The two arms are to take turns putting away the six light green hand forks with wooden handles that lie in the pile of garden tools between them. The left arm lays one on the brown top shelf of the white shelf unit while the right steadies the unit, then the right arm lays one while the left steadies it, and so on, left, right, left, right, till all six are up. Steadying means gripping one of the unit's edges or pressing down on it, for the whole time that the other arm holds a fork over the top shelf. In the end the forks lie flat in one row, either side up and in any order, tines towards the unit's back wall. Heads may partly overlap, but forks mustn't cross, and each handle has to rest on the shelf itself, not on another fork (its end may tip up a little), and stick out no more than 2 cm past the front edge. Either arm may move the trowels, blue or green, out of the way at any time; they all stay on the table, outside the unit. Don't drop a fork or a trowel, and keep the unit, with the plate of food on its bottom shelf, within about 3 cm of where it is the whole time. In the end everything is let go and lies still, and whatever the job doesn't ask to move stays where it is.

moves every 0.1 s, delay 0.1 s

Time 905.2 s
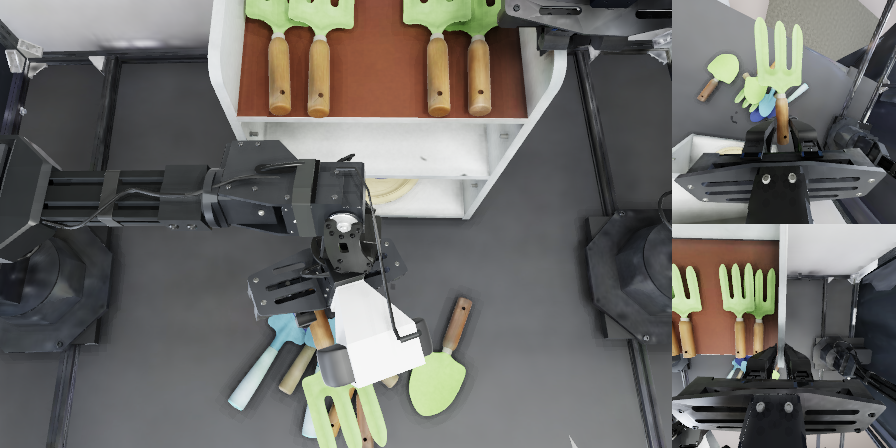C573 R548605323501594535600500497011 L492645265485594469411474462020

L503490501498477500490
L503491500497478500490
L503490501497478500490
L504491501497477500490
L504490501497477499490
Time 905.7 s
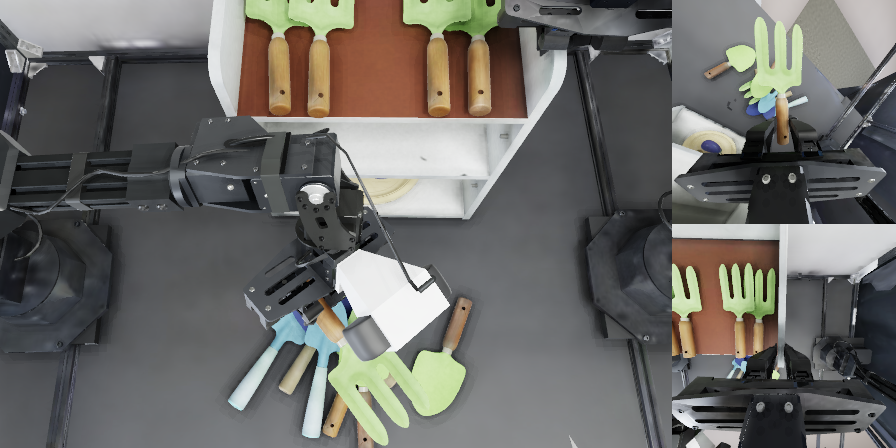C573 R548605323501594535600500497011 L493640266497593465429473434020

L504491501497477499490
L503495501498485499490
L502500500499493500490
L501502499
L501502498
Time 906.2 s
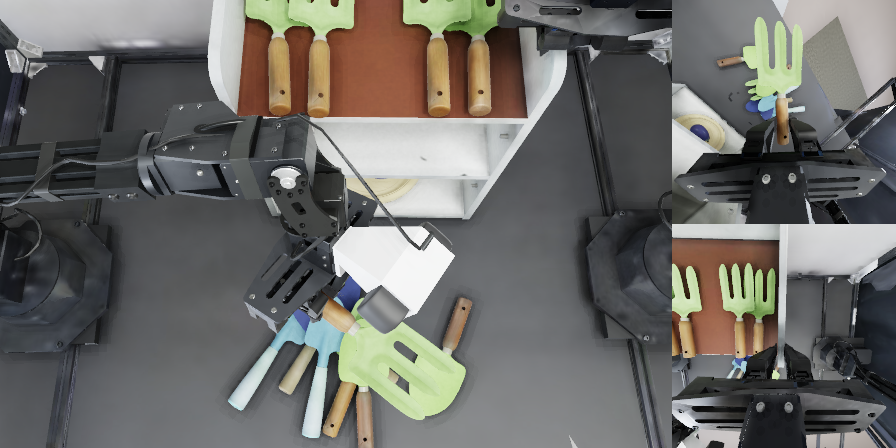C573 R548605323501594535600500497011 L494638267505593464443473422020

L501502498
L501502498
L501502499
L500502499
L500502499
